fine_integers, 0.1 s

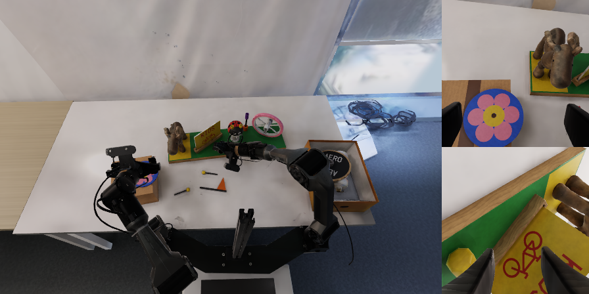R 368 64 90, 44 66 -61, -14 72 68, 41. L 193 334 285, 77 11 -63, 14 -99 0, 90. Camera -196 46 966, 55 1 -84, 0 -100 -1
36803,6429,8999,558,24619,10252,4074,19340,33405,28478,-27792,-2002,-13159,9000

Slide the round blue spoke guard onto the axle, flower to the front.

31947,13610,9885,-238,24619,14741,4178,19343,33397,28483,-27792,-2002,-13161,9128
